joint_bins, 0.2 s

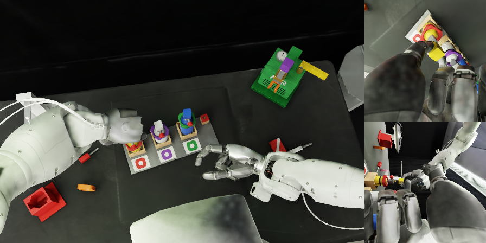R joints 83 -64 -29 110 -27 -6 24, 322 -59 173, -25 97 1, -79 -20 58, 38, tips -54 -71 200, -51 -117 200, -27 -76 100, -7 -79 93, 14 -82 84. L joints 130 -27 -64 90 -113 -30 25, 461 121 142, 27 2 -96, 16 -99 2, 19, tips -44 81 193, -44 109 194, -26 77 98, -6 78 94, 16 80 88. Camera 170 25 1028, 32 -6 -94, -18 -98 0

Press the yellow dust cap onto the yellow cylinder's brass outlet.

128 128 128 128 128 128 128 108 128 128 128 128 128 128 128 128 128 128 128 128 128 128 128 126 129 127 126 127 126 127 0 128 128 128 128 128 128 128 128 128 128 128 128 128 128 128
